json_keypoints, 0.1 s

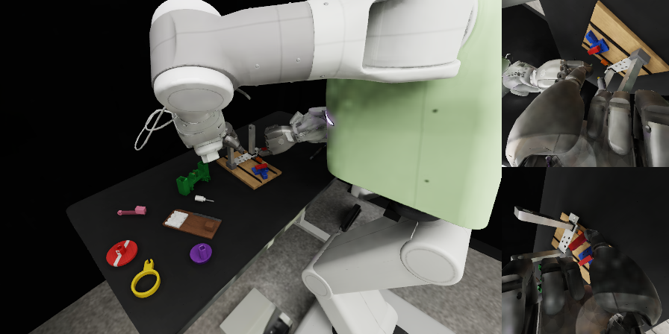R 394 -39 104, 76 -40 -52, -48 -88 -1, 45, tips -50 -70 199, -49 -127 200, -24 -79 96, -4 -83 91, 16 -88 80. L 422 93 142, -23 -48 -85, 90 -45 1, 21, tips -42 79 195, -42 107 195, -25 76 99, -5 79 94, 14 82 85. Camera -67 610 564, 53 -62 -57, -76 -65 0
{"right": {"points": [303.0, 9.3, 166.2, 409.2, -10.5, 104.6, 378.2, -67.8, 104.0], "thumb": [-49.9, -70.0, 199.0], "index": [-48.8, -127.1, 200.4], "middle": [-23.9, -78.6, 96.1], "ring": [-4.3, -82.7, 90.8], "little": [16.3, -88.3, 79.6]}, "left": {"points": [449.8, 150.6, 244.0, 440.1, 84.2, 142.5, 403.8, 102.2, 142.2], "thumb": [-42.3, 79.3, 195.1], "index": [-42.0, 107.0, 194.7], "middle": [-24.8, 76.3, 99.4], "ring": [-4.7, 78.7, 94.2], "little": [14.1, 82.2, 84.5]}}

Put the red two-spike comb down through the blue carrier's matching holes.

{"right": {"points": [310.4, 44.3, 141.8, 406.2, 4.9, 80.5, 396.7, -12.7, 80.2], "thumb": [-50.0, -69.9, 199.1], "index": [-49.0, -127.8, 200.5]}, "left": {"points": [449.9, 150.6, 244.1, 441.4, 83.8, 142.5, 402.9, 102.9, 142.2], "thumb": [-42.3, 79.4, 195.1], "index": [-41.8, 106.6, 194.5], "ring": [-4.8, 78.8, 94.1]}}
